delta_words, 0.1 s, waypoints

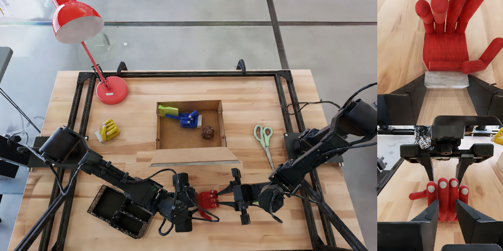R 116 770 65, -88 47 -10, -11 0 99, 22. L 34 819 59, 69 72 6, 8 1 -100, 48. Camera 834, 1 92 40, 100 -1 0

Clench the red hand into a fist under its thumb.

R left 12 down 3 near 1 tipaway 0 close 1 L right 0 tipaway 0 close 44
